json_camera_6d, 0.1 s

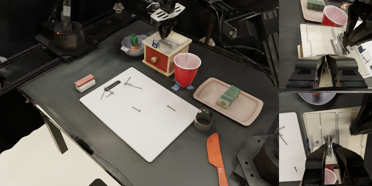R 98 -225 898, -10 62 77, 72 -49 49, 10. L 119 -258 952, 24 96 -14, -79 11 -60, 0. Camera 619, 0 -70 -71
{"right": {"position": [0.098, -0.225, 0.898], "rotation": [-0.684, -0.610, 0.400, 0.722, -0.488, 0.490], "gripper": 0.010}, "left": {"position": [0.119, -0.258, 0.952], "rotation": [0.565, -0.252, -0.785, -0.789, 0.111, -0.604], "gripper": 0.000}}

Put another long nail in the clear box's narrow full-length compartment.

{"right": {"position": [0.097, -0.230, 0.893], "rotation": [-0.684, -0.612, 0.396, 0.722, -0.489, 0.490], "gripper": 0.017}, "left": {"position": [0.116, -0.252, 0.956], "rotation": [0.573, -0.236, -0.784, -0.789, 0.099, -0.607], "gripper": 0.000}}
